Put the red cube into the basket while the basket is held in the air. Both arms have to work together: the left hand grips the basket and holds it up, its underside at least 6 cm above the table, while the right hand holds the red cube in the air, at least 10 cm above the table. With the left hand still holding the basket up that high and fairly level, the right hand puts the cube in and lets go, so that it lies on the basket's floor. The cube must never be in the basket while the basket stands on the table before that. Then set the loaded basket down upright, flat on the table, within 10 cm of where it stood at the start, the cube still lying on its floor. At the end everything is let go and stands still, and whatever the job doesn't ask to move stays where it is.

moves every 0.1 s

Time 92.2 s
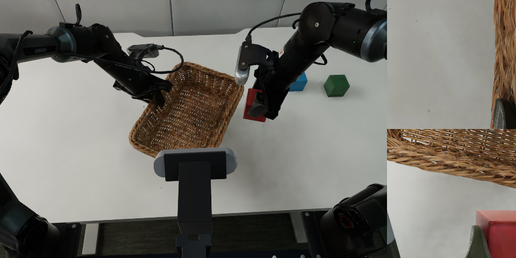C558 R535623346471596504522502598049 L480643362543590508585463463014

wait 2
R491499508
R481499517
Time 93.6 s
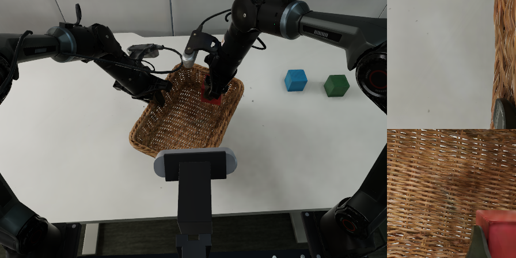C558 R512632364472596505526503597049 L480643362543590508585463463014

R495533504
R497533502
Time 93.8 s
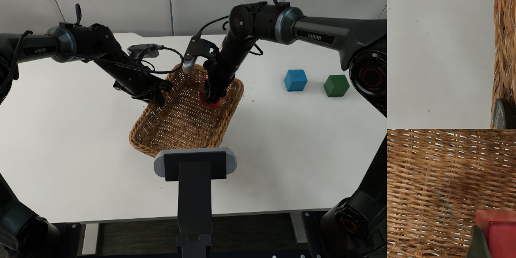C558 R511637365473596505526502597049 L480643362543590508585463463014

R497531500
R498523500
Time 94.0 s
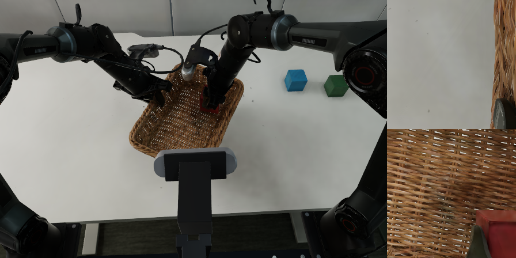C558 R511642365473596505525502597049 L480643362543590508585463463014

R498516500
R498510500
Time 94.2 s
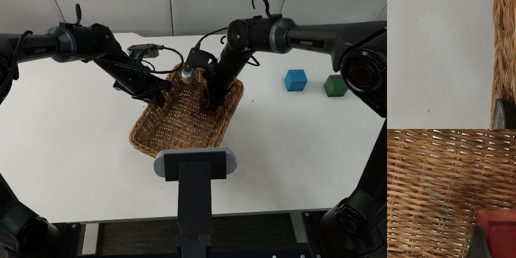C558 R511644365472596505525502597049 L480643362543590508585463463014

R499509500
R500508499500501500521
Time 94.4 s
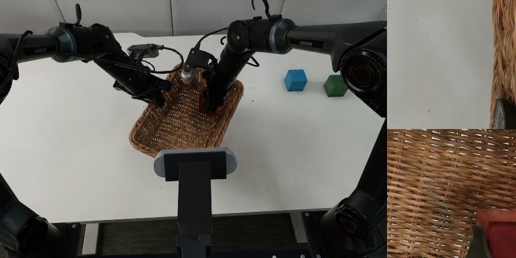C558 R511644365472596506525502597049 L480643362543590508585463463014

R500507499500501500521
R500507498499501500517
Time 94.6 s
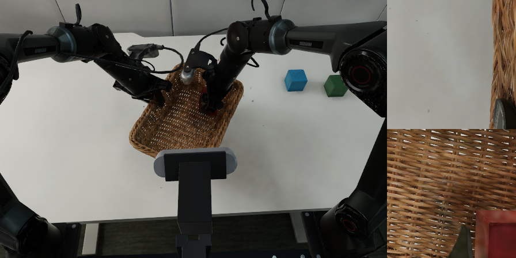C558 R511644365472596506525501597067 L480643362543590508585463463014

R501506498
R501505498
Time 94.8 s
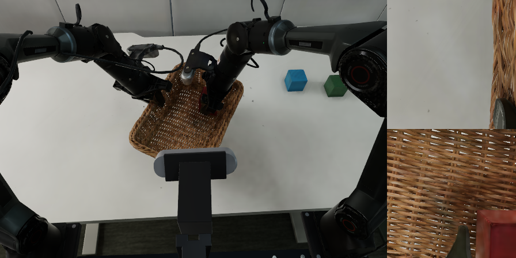C558 R511645365472596506525502597068 L480643362543590508585463463014

R500504499
R500502499
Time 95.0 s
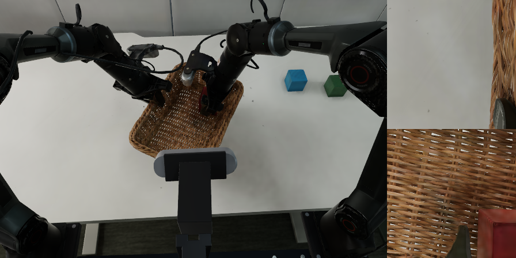C558 R511646365472596506526502597068 L480643362543590508585463463014

R501490499
R502479498
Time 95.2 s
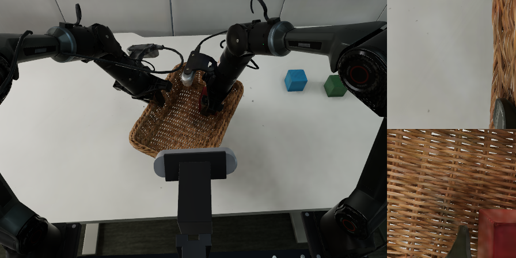C558 R511645365472596505526502597068 L480643362543590508585463463014

R507462494
R511446492
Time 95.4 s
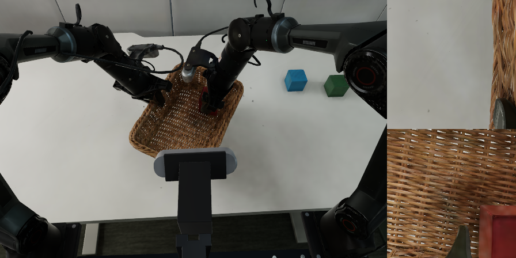C558 R511640363472596505526503597068 L480643362543590508585463463014

R519444489
R525449486
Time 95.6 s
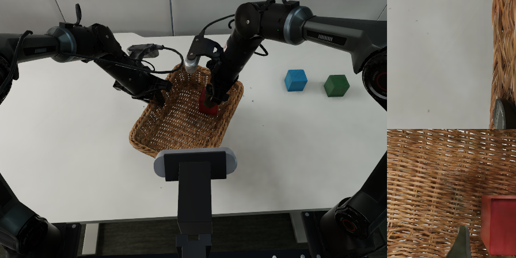C558 R513631361471596504525503597068 L480643362543590508585463463014

R529461484
R529469484
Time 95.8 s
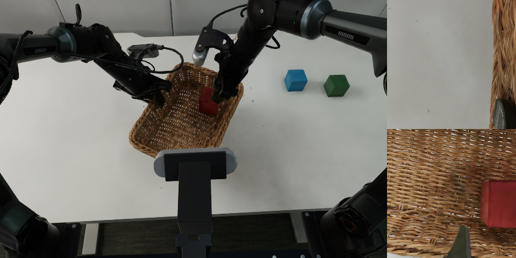C558 R517625359470595505526503597068 L480643362543590508585463463014

R526478484
R524483485
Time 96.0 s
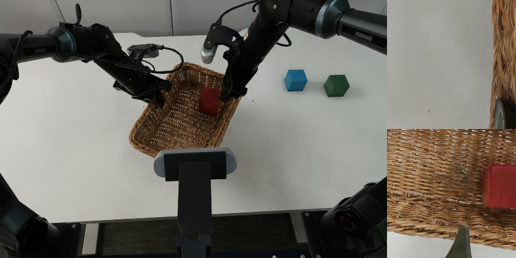C558 R521622357471595505527503596068 L480643362543590508585463463014

R516489491
R510493495
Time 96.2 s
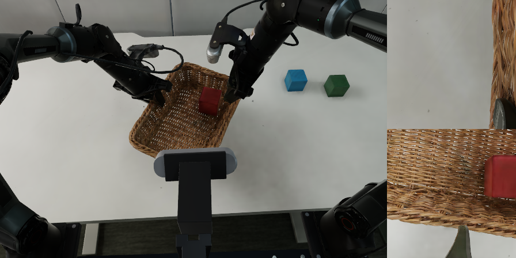C558 R523620356471595505527503596068 L480643362543590508585463463014

R506496498
R506497499
R506496499
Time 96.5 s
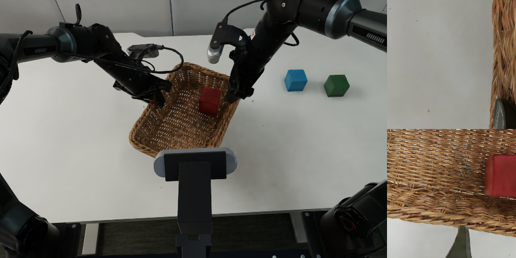C558 R523620355471596505526503596068 L480643362543590508585463463014

R505496499
R504497499
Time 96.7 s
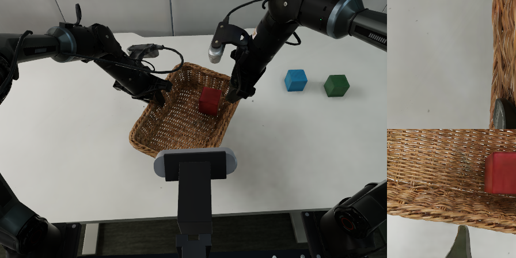C558 R524620355471596505526503596068 L480643362543590508585463463014

R503498500
hold
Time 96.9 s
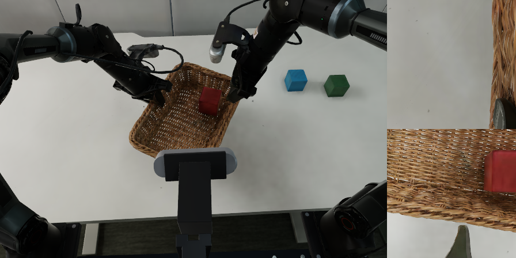C558 R524619355472596505526503597068 L480643362543590508585463463014

hold
hold
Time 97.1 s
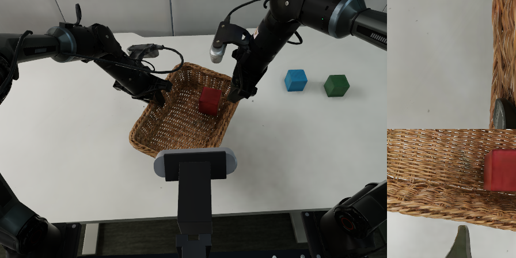C558 R524619355472596505526502597068 L480643362543590508585463463014

hold
L500510499
L499520499
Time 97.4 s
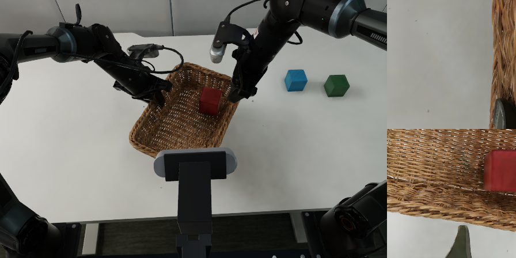C558 R524619355472596505526502597068 L480644362543590508585462463014

L499533498
L498542499
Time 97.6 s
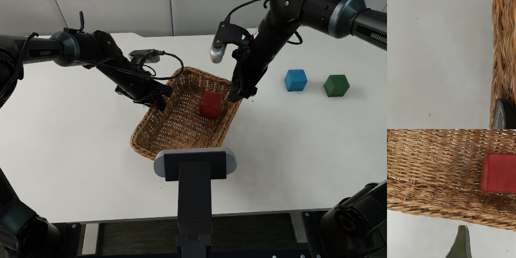C558 R524619355472596505526502597068 L481649361544590507584462462014

L498542499
L498538499
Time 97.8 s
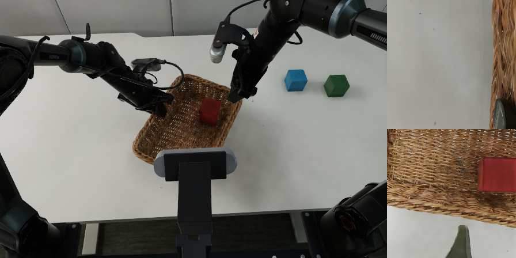C558 R524619355472596505526502597068 L481655361544590507584462462014

L498532498
L498528498
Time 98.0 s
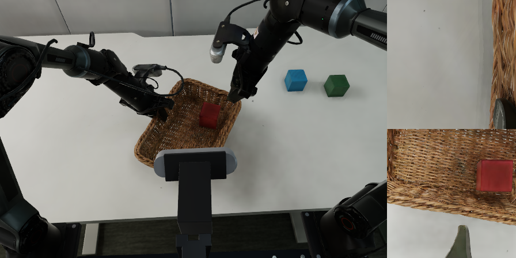C558 R524619355472596505526502597068 L481660362544590508584462462014

L498521498
L498517497
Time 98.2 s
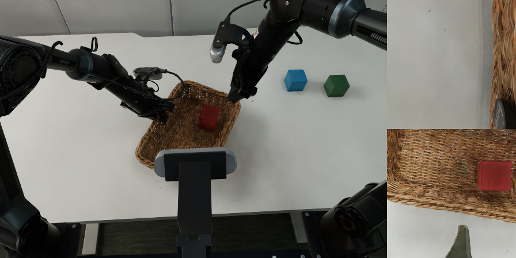C558 R524619355472596505526502597068 L481662362544590509585462462014

L497512497
L497510495
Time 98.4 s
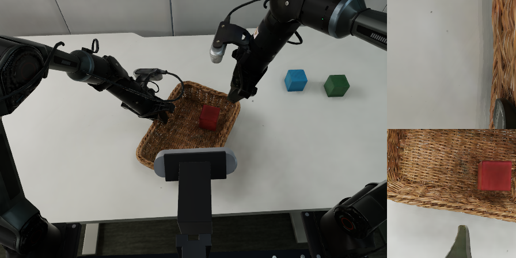C558 R524619355472596505526502597068 L481663362544589509585462462014

L497508495498500501533
L497507495498500502533
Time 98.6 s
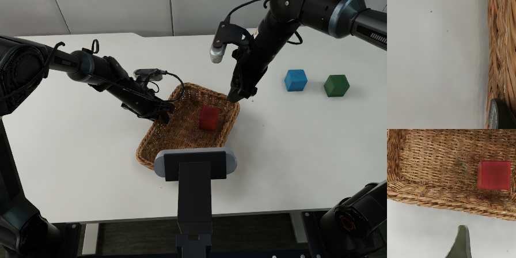C558 R524619355472596505526502597068 L481663362544589509585462462031

L497507495498500502524
L496507496499500502505
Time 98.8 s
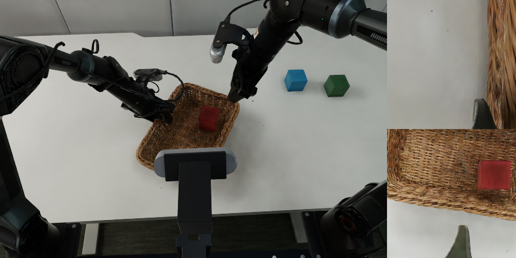C558 R524619355472596505526502597068 L481663362544589509585462463045

L496506496
L496506496
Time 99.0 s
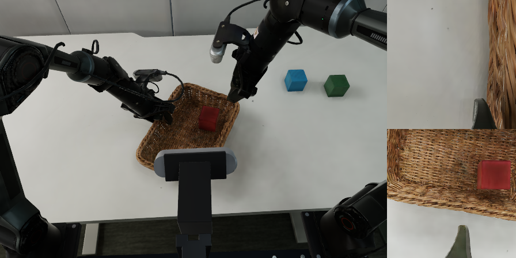C558 R524619355472596505526502597068 L481664362544590509585462463045

L497505496
L494496497
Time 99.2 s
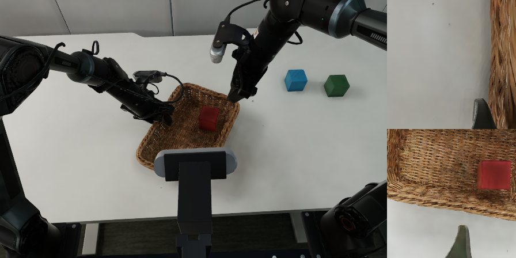C558 R524619355472596505526502597068 L480664361543590508585462463045

L490486497
L484470497
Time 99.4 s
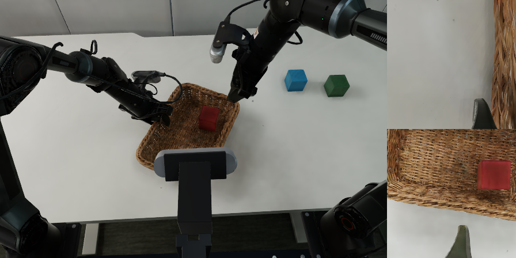C558 R524619355472596505526502597068 L478663361542590508585464463045

L480456498
L479453496
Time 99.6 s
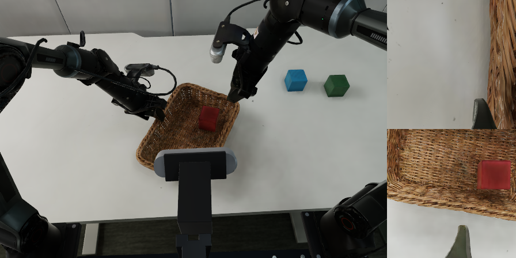C558 R524619355472596505526502597068 L475656361542590509586464463045

L479454495
L482459496
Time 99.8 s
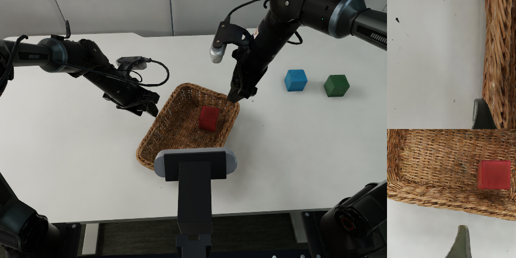C558 R524619355472596505526502597068 L471649360542590508586463463045

L485462498
L488467499
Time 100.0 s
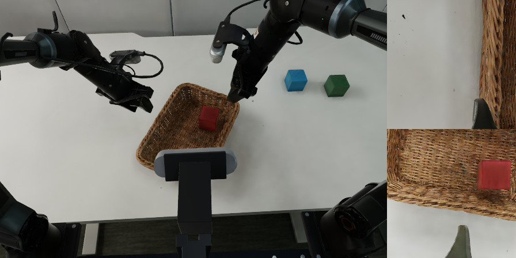C558 R524619355472596505526502597068 L469644359542590508585463463045

L490471499
L494479500
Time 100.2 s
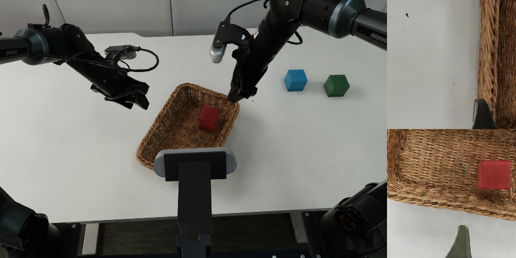C558 R524619355472596505526502597068 L467641359542590507585463463045

L498486501
L500491502
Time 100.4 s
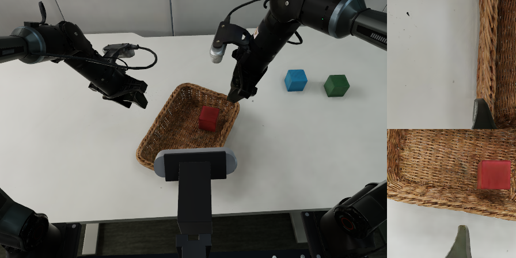C558 R524619355472596505526502597068 L467640358542590507585463463045

L500492502
L501492502
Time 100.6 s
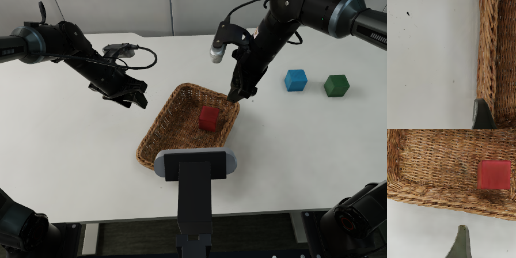C558 R524619355472596505526502597068 L467640358542590507585463463045

L501492502
L501493502
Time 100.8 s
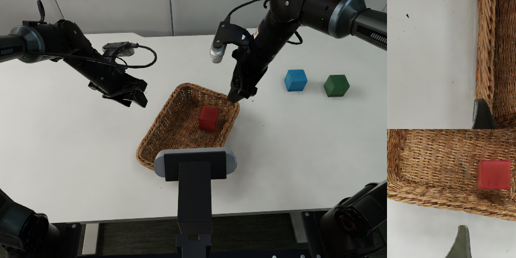C558 R524619355472596505526502597068 L467639359543590508585463463045

L500496502
L500498501
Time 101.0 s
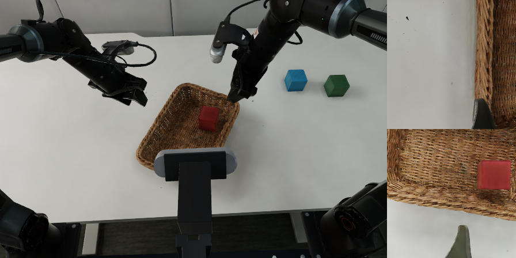C558 R524619355472596505526502597068 L467638359543590508585463463045

hold
hold
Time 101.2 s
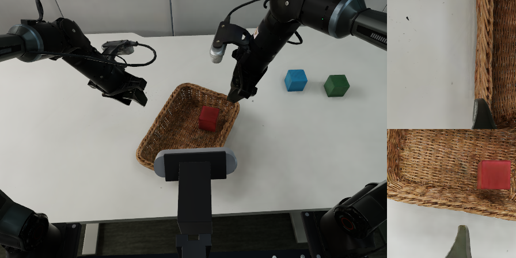C558 R524619355472596505526502597068 L467638359543590508585463463045

hold
hold
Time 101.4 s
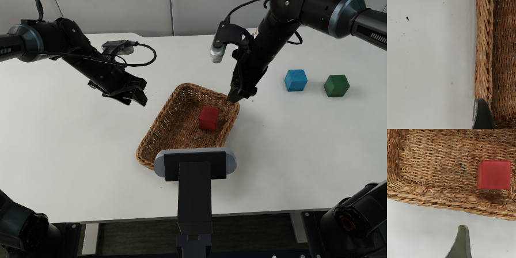C558 R524619355472596505526502597068 L467638359543590508585463463045

hold
hold
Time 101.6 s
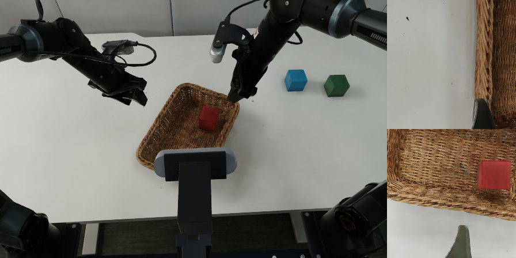C558 R524619355472596505526502597068 L467638359543590508585463463045

hold
hold
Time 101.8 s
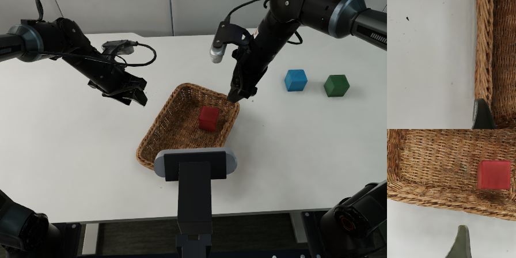C558 R524619355472596505526502597068 L467638359543590508585463463045

hold
hold
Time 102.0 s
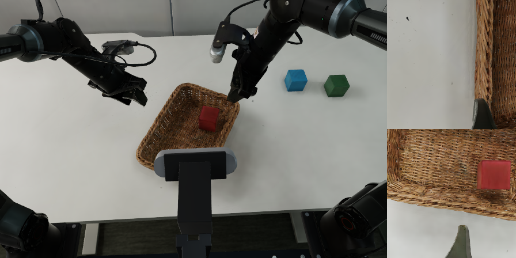C558 R524619355472596505526502597068 L467638359543590508585463463045

hold
hold
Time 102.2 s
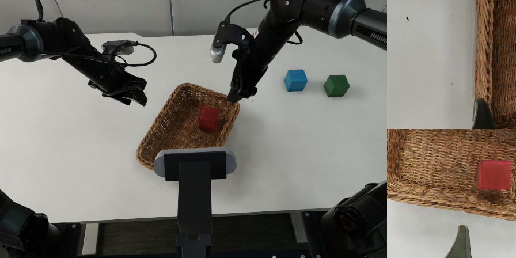C558 R524619355472596505526502597068 L467638359543590508585463463045

done
